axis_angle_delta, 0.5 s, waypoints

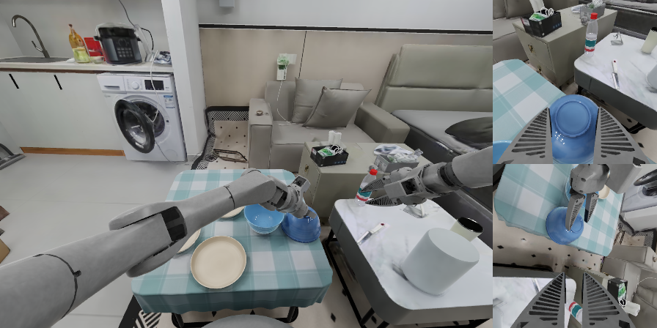R 547 -402 261, 58 21 -79, 74 27 62, 30. L 627 -233 112, 48 -53 -70, -74 -67 0, 84. Base. Camera 44 21 713, 84 -1 -55, 0 -100 2

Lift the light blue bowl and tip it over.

right position: -0.2 -0.1 -0.3; rotation: -0.66 0.75 0.04 0.5; gripper: 3.2
left position: -1.3 1.8 5.5; rotation: -0.94 0.27 0.22 1.9; gripper: 8.5
